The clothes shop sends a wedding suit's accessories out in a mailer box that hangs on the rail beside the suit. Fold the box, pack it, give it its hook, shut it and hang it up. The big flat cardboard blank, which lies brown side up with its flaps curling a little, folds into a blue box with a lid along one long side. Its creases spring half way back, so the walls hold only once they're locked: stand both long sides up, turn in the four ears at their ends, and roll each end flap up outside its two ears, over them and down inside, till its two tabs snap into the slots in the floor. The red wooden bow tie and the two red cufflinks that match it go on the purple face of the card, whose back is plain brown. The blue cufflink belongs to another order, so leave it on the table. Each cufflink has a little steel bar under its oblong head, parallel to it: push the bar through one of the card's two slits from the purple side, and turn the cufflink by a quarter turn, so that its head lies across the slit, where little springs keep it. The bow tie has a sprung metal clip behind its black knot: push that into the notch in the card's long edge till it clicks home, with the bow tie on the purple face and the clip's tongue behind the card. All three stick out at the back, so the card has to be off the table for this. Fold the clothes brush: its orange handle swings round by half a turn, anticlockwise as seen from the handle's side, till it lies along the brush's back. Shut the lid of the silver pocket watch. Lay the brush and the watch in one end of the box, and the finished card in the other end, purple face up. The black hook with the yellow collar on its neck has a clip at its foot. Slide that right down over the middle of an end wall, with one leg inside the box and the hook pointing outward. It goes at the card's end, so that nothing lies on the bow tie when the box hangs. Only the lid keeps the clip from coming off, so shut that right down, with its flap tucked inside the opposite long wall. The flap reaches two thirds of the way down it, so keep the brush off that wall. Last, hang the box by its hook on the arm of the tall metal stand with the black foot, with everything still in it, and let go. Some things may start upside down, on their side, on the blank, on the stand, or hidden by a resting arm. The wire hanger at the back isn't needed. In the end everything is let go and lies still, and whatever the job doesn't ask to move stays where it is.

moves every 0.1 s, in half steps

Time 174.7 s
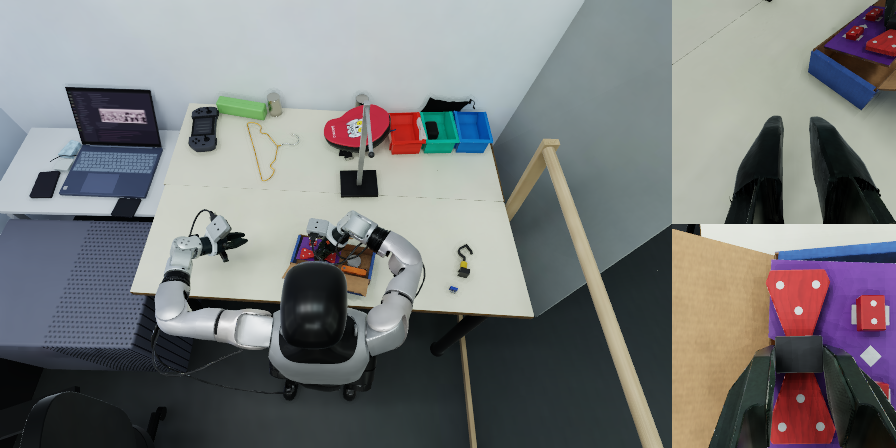C560 R488745365443581487515526595026e543700342 L436732374572550547556498417014e413696308

R502524499506502499490
R498524501508502502490
R499524506510500500490
R499518504508500500490
R497516503506498499490
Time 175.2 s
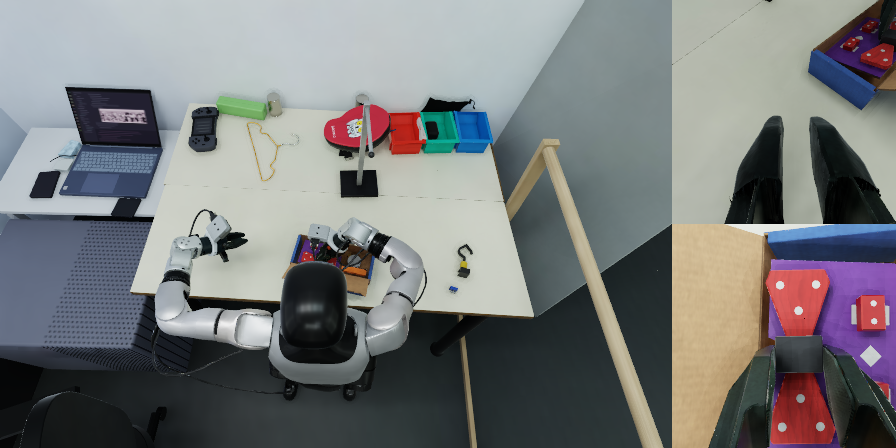C560 R488750364443582490516522596026e545704341 L436732374572550547556498417014e413696308

R498514501
R500516502504500499490
R501516504
R499516504506500499490
R497516503506500501490
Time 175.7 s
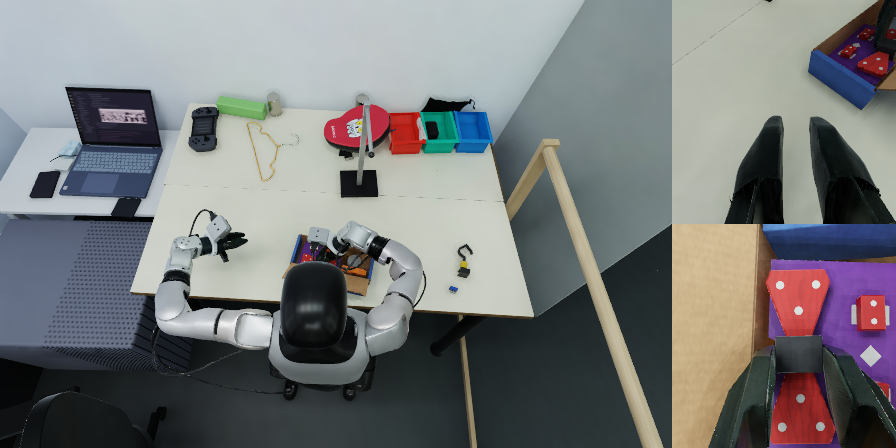C560 R488753364444582492516520597026e544705340 L436732374572550547556498417014e413696308

R499514504
R498506501
hold
hold
hold
hold
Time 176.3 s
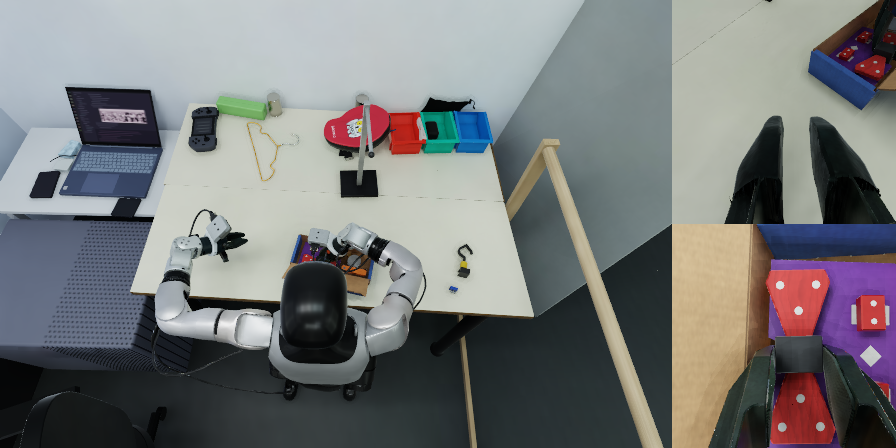C560 R488755365443582493516519597026e545706340 L436732374572550547556498417014e413696308

R500502502502498500514
R500504500502498500507
hold
R502504499
R501486502
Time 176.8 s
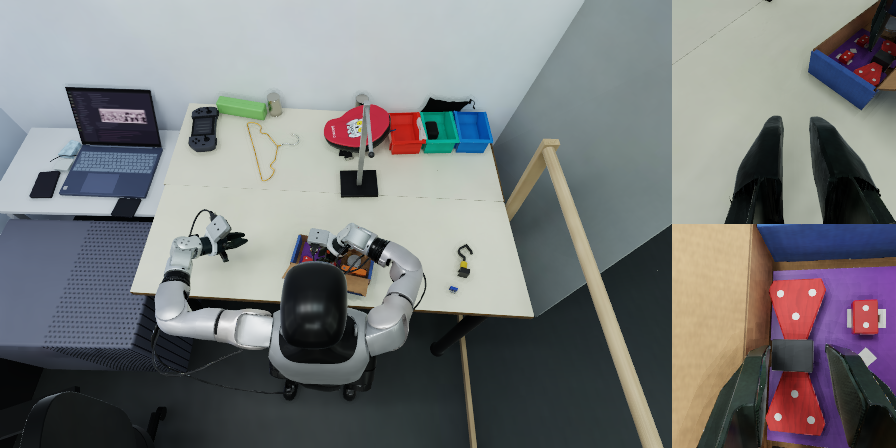C560 R487755365443582494515518597032e545706340 L436732374572550547556498417014e413696308

R503472503
R506444508499502498500
R508420510498504500500
R546410507497520497500
R582412499497536497500
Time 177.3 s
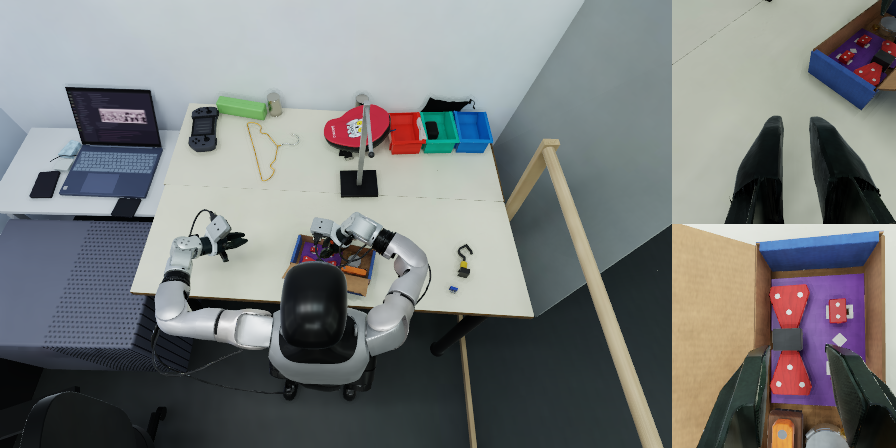C560 R493741367445584498523517596032e548699340 L436732374572550547556498417014e413696308

R611422491497548495500
R618432487497552495500
R628448487496556493500
R636454491496560493500
R636468489497560493500
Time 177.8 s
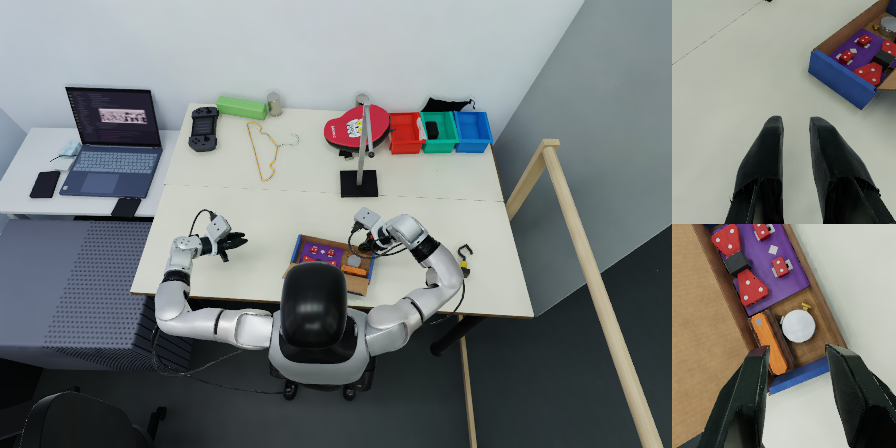C560 R523730366455587519562515577032e565692327 L436732374572550547556498417014e413696308

R638478492497560493500
R639488494499560494500e540460419
R641494496499562494500e528456424
R643510497499562494500
R639524496497562495500
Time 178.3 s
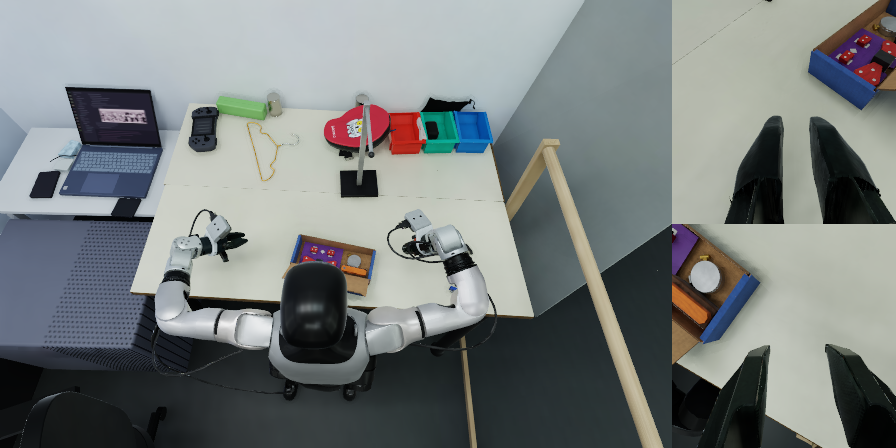C560 R555729364475591534591510540032e573686311 L436732374572550547556498417014e413696308

R644532499500562492500
R648536498500562490500
R649546496500562490500
R653554495501562488500
R648570492499560487500
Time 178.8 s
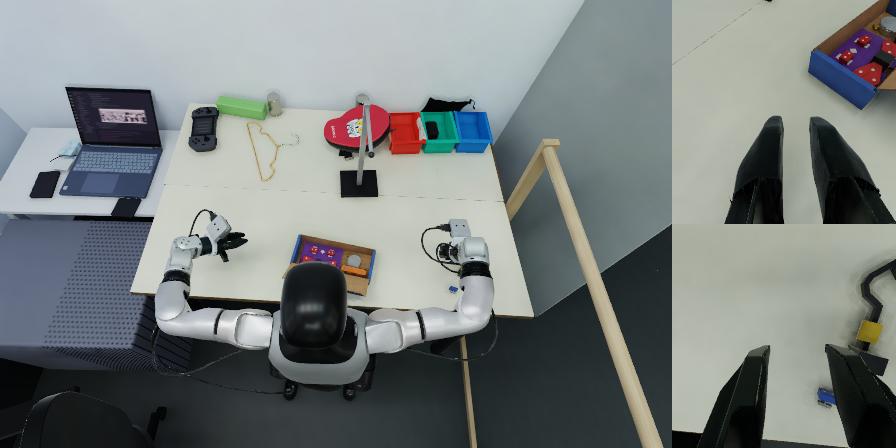C560 R584740364496591540600506498032e574688308 L436732374572550547556498417014e413696308

R644580489499558487500
R605554484496540489500
R561520484498522491500
R528498486497508493500
R515498489
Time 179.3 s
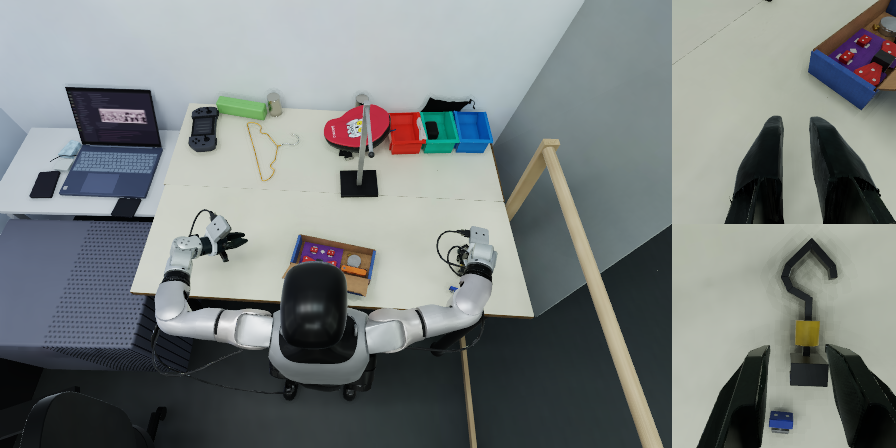C560 R598749364508591540597502478032e573694312 L436732374572550547556498417014e413696308

R511500490
R511500490
R510500492
R506500493
R505500495
hold
